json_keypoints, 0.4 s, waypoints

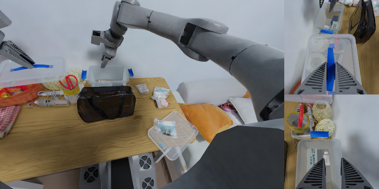R 546 58 208, 35 33 -88, 94 -9 34, 49. L 446 375 268, 12 -37 -92, -98 -20 -5, 24. Base. Head -15 49. Camera -115 9 633, 64 -24 -73, -21 -97 14
{"right": {"points": [504.2, 18.3, 313.8, 513.2, 60.6, 196.7, 578.2, 54.7, 220.0]}, "left": {"points": [431.4, 419.6, 378.8, 424.4, 370.4, 267.4, 467.0, 379.0, 269.4]}, "base": [0.0, 0.0, 0.000], "head": [-0.259, 0.849]}

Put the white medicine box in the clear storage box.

{"right": {"points": [467.5, -115.7, 318.3, 455.8, -85.5, 195.8, 535.0, -89.2, 214.4]}, "left": {"points": [431.5, 419.6, 378.8, 426.5, 370.9, 267.5, 464.9, 378.6, 269.3]}, "head": [-0.259, 0.847]}
